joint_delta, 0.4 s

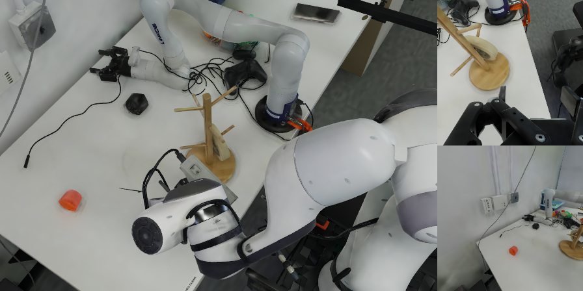R joints 13 -9 16 -146 -38 112 -24, 376 42 250, 3 -67 -74, -96 18 -20, 75. Camera 100 451 1261, 29 -45 -84, -84 -54 0

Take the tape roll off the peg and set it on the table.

R494487495393305585464501
